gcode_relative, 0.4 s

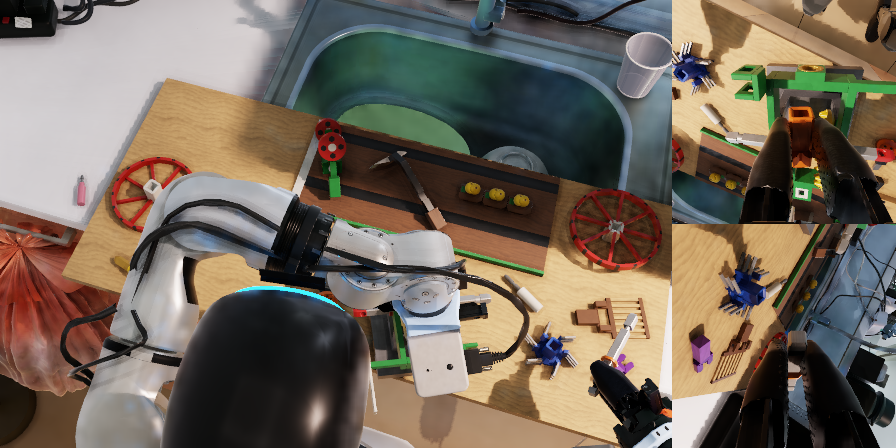R 179 -286 108, 77 45 -45, 23 46 86, 9. L 192 -106 127, 5 -17 -98, -26 95 -18, 15. Camera -90 -50 860, 47 8 -88, 16 -99 0

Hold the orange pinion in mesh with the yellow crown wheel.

T1 G91 G1 X-58.3 Y56.2 Z-1.0 A11.3 B-4.2 C22.6 S0.0
T2 G91 G1 X0.0 Y0.0 Z0.0 A0.0 B0.0 C0.0 S0.0
